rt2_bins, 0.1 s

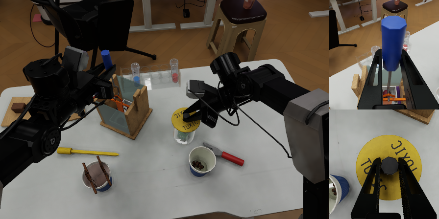R 401 -108 129, 13 70 -70, 98 -19 -1, 21. L 491 90 275, 81 -57 -15, -57 -82 1, 20. Camera 74 13 688, 54 -9 -84, -16 -99 0

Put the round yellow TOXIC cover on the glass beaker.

0 128 128 126 128 128 128 255 128 128 128 128 128 128 255
